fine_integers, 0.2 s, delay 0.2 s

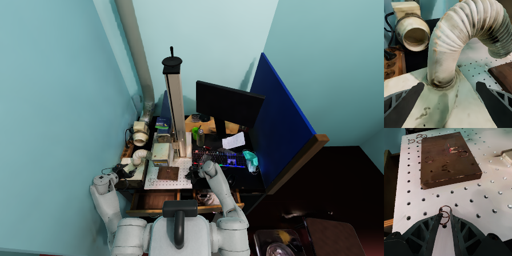R 428 13 11, 12 70 -70, 96 -26 -10, 17. L 460 400 126, 75 -31 -58, -38 -92 0, 82. Camera -84 -59 1163, 66 2 -76, 0 -100 -2
42816,1327,1086,-20027,-14746,-7457,1688,45987,40017,12645,25926,-5190,13348,8220

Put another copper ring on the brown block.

42612,1443,2244,-20012,-14724,-7343,1303,45987,40017,12645,25926,-5190,13348,8220
